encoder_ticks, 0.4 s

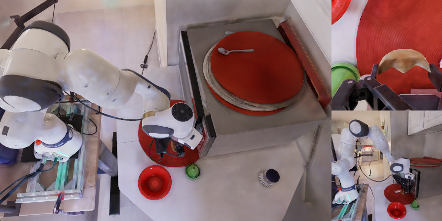R joints -10 21 3 -131 -2 152 -8, 529 -64 79, -1 0 -100, -8 100 0, 76. Camera 459 -368 1028, 3 46 -89, 100 -8 -1
1934,2282,2080,560,2025,3772,1952,76

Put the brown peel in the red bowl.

1837,2217,2059,463,2042,3806,1823,76
